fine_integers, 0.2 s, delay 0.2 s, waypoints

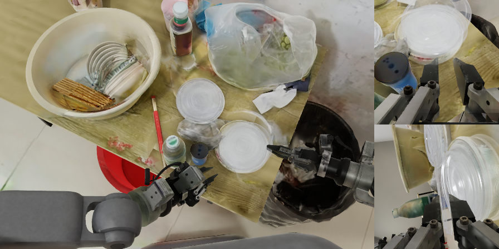R 333 -221 81, 49 84 -25, -13 -22 -97, 12. L 280 -60 102, 38 -72 -59, -89 -46 0, 19. Camera 108 23 962, 34 -4 -94, -11 -99 0
33275,-22142,8142,-17789,4800,-3701,1228,27989,-5960,10236,20907,-12685,10680,1890

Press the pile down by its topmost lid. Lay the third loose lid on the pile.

33275,-22142,7742,-18422,5004,-3549,3136,25434,-1663,12236,19247,-12440,11672,4022
